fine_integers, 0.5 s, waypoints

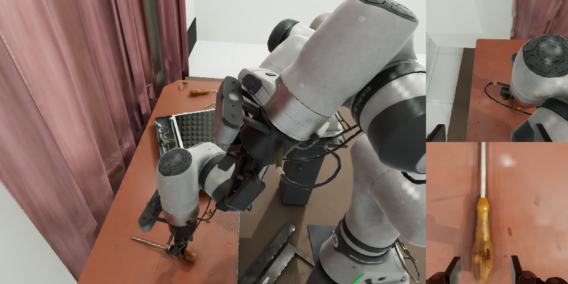R 445 292 49, 0 -1 -100, -27 -96 1, 54. L 351 368 413, 49 2 -87, 0 -100 -3, 89. Camera 349 691 811, 4 -74 -67, -100 -5 0
44501,29163,4880,31047,-4215,90,5423,35132,36783,41275,-30116,161,-7968,8920

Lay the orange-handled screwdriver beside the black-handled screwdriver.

44963,29712,1320,31276,-4392,146,5380,35133,36781,41279,-30116,161,-7968,8920
